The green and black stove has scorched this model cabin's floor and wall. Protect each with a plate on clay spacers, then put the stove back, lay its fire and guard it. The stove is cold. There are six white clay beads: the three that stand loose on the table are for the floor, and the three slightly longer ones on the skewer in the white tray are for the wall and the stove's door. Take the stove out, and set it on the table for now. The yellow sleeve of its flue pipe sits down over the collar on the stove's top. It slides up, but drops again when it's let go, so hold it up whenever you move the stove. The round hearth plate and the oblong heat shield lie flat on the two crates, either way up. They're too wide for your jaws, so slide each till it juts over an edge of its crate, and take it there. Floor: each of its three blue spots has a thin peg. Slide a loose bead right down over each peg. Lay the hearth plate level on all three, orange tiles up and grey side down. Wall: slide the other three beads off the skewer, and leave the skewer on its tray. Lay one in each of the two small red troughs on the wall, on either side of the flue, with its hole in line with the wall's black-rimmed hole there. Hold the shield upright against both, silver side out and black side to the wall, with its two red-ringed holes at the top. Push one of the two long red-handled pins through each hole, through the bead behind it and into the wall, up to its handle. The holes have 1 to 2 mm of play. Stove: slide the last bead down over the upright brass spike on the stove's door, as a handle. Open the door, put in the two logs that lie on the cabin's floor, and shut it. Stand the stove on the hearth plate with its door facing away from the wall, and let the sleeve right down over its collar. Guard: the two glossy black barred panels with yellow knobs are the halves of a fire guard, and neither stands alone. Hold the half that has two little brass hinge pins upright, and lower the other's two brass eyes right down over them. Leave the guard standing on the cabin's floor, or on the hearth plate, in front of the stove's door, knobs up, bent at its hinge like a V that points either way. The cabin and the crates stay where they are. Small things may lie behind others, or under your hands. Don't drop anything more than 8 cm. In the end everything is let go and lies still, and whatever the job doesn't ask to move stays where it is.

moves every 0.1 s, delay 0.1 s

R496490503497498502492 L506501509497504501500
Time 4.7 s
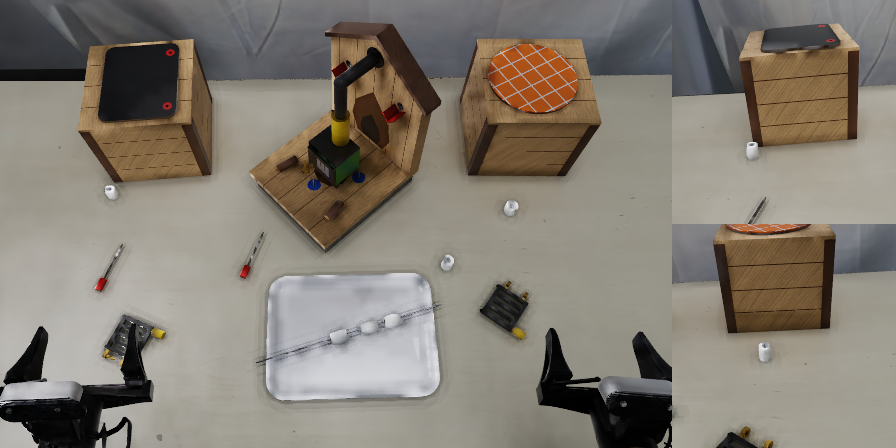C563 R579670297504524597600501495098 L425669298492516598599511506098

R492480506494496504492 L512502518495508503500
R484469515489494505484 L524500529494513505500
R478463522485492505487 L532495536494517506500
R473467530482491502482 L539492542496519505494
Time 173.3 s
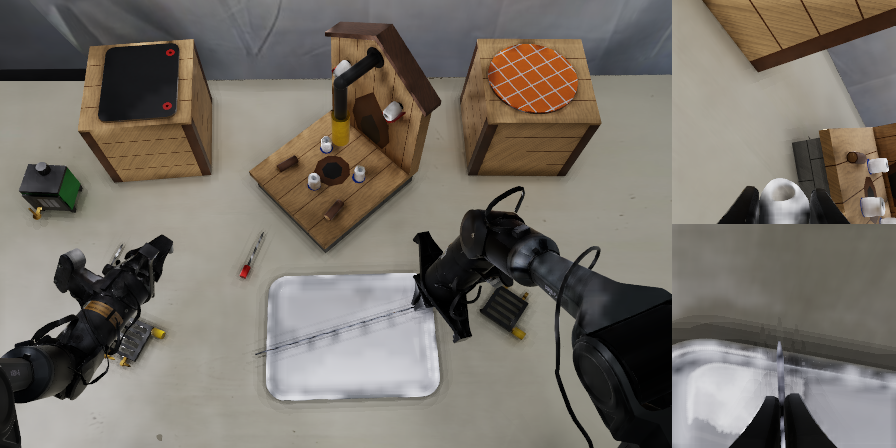C563 R532710319474596493528501404001 L431691339529537588554418517018

R499512493 L457501515507503523500
R500510493 L457502514506503523500
R501509493497499499521 L456501514506503523500
R501509492497499499521 L455502513505503524500
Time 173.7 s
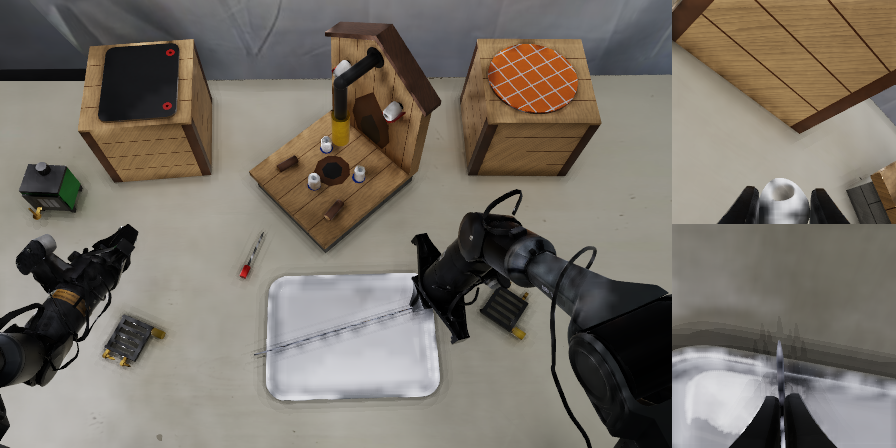C563 R532711319473596493528501404007 L417692344523537590573433509018

R501508493498499499513 L455503512504503524500
R501506493 L454504512503503524500
R501506493 L453505511502503524500
R501506493 L452506511502503524500
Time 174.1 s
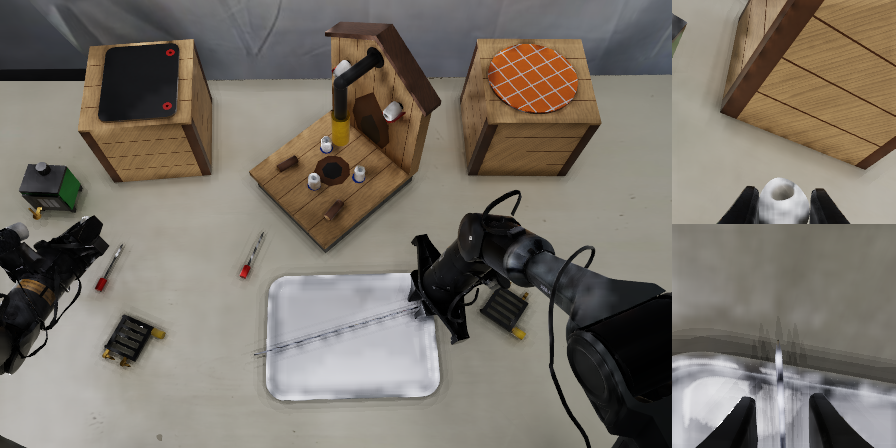C563 R532712319474596493528501404020 L402692348517538591589454503018

R503495493 L452506510502503524500
R505484494 L452506510501503524500
R508471497 L452506510500503524500
R511462499500499499500 L452506510500503524500
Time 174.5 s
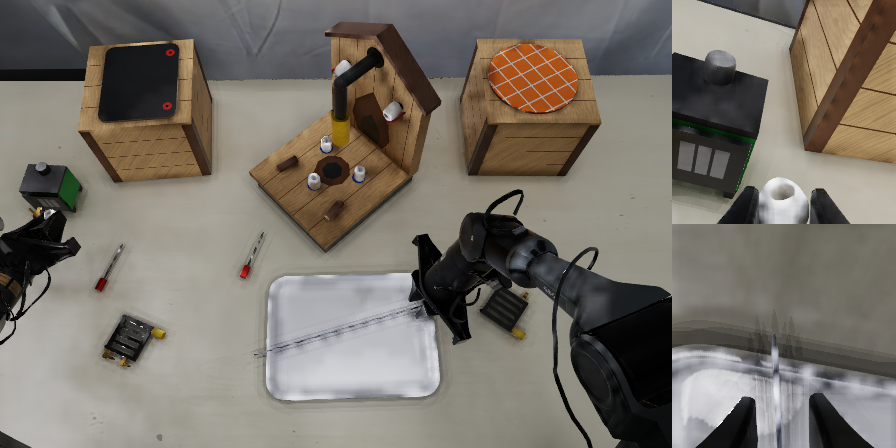C563 R533708318474596492529500404020 L386694351510539592598478498018

R519461506505495499500 L460505508500502520500
R526463511510491498500 L467504507500501517500
R531468516514487497500 L480502504499500510500
R533472518516484496500 L490501502499500505500
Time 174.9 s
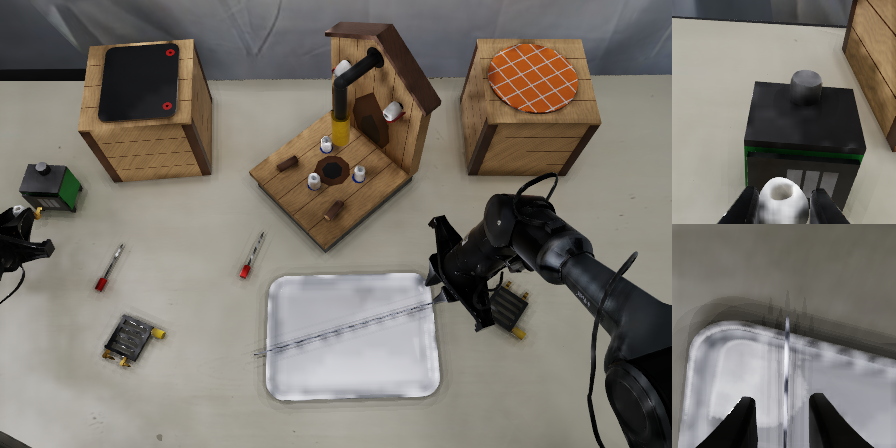C563 R540696322474597500535509407020 L375696354505540592600498496018

R532475520517483496493 L495500501
R531475522518482495493 L496500500
R529476525518482494494 L496500500
R528476527518482494500 L496500500
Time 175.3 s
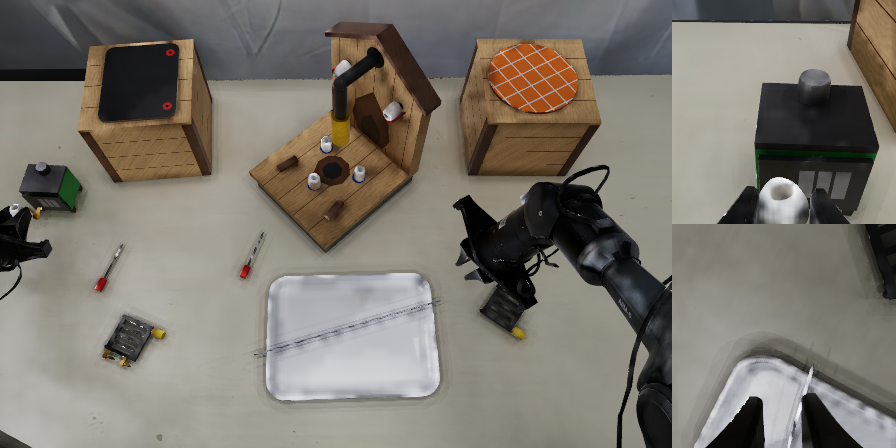C563 R550689329477596512552523418013 L375696354505540591600499494018

R527476530518482493500 L497500500
R526476532518482493500 L497500501
R525477534518482492495 L497500501
R524477536519482492495 L497500500
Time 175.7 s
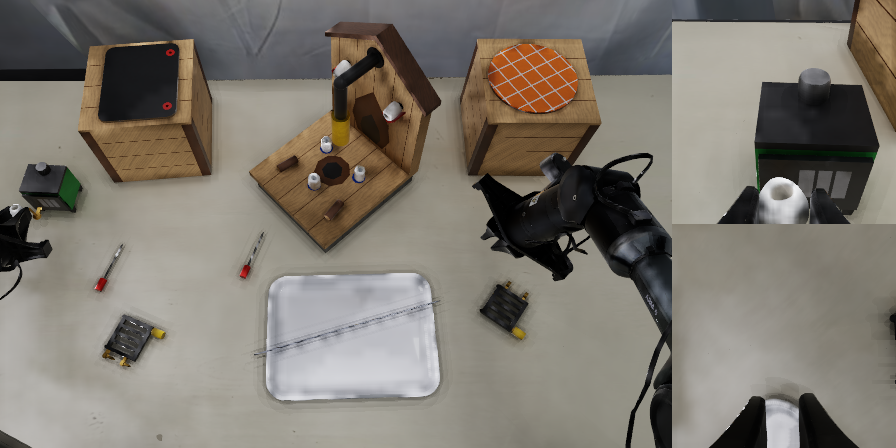C563 R558682338478594526568533435009 L375696354505540591600499494018

R524479538518482491500 L497500500
R523481540517482491500 L497500500
R523483542516483491500 L497500500
R522483543516483491500 L497500500
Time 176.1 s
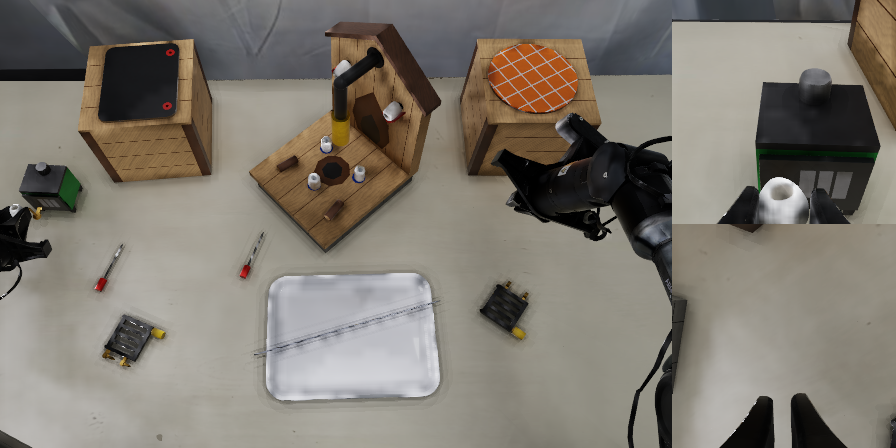C563 R566676351480590539583537457006 L375696354505540591600499495018

R522484545516483491493 L498500501
R522484546517483491493 L498500500
R523486548517483491500 L498500500
R524486549517483491500 L498500500
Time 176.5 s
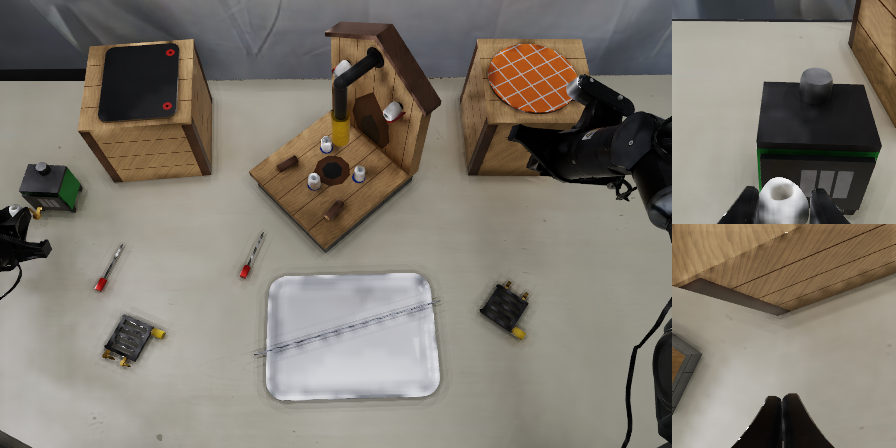C563 R573672365479584550592534480000 L375696354505540591600499495018

R525487550517484491500
R526488550518484490500
R527490549518485490500
R527491549518485490500 L498499500
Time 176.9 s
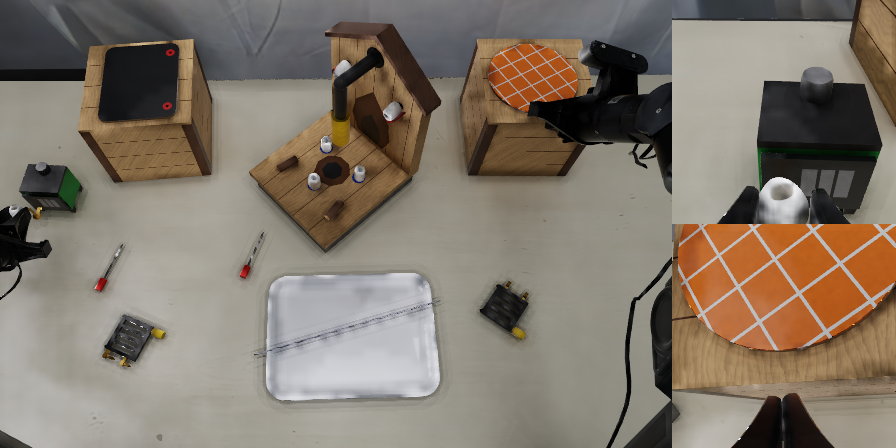C563 R581669381476576561596527504000 L375696354505541591600499495018

R528492547519486490500
R529492546519486490500
R530493544520487490500
R530493542520488490500
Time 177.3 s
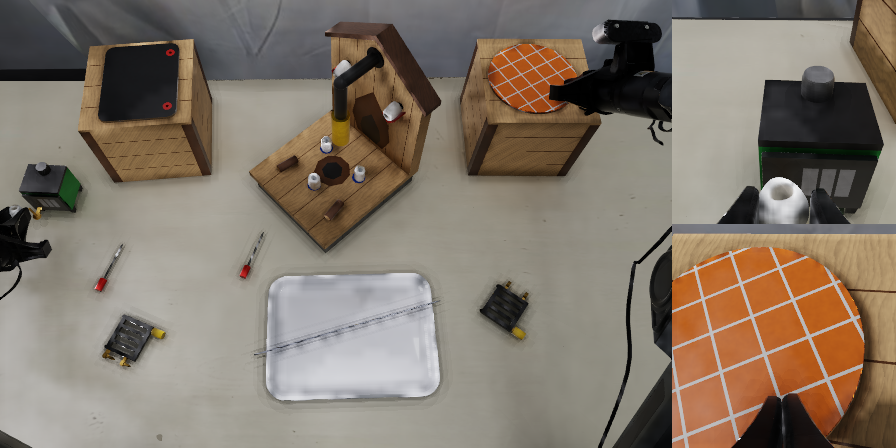C563 R591669397473565571596514524000 L375696354505541591600499495018

R526494534518490491500
R521494527516492493500
R512494516510495496500
R505494508506498498500
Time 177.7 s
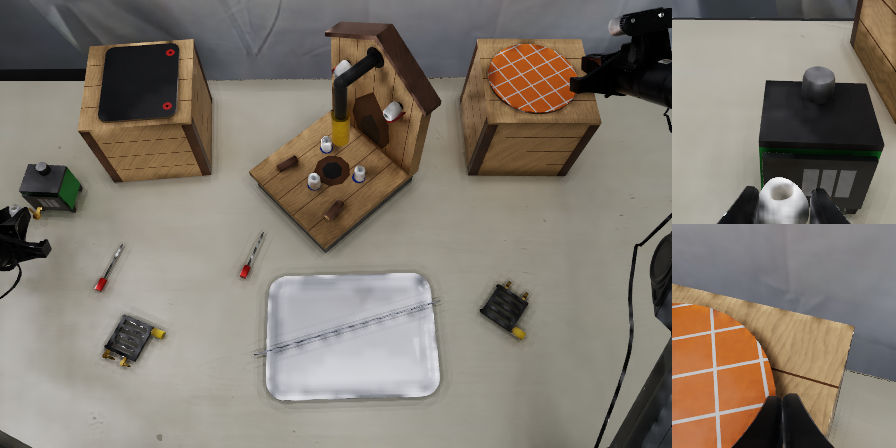C563 R598669406470555578594502535000 L375696354505541591600499495018

R501494503
R500495502
R500495502
R500495502
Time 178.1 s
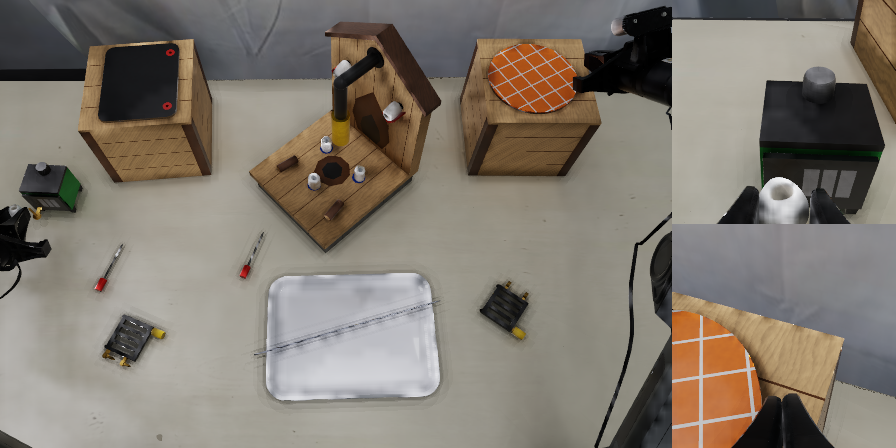C563 R599669407470554578594501535000 L374696354505541591600499495018

R500495502
R500495502
R500496502
R500496502
R500497501
R500497501
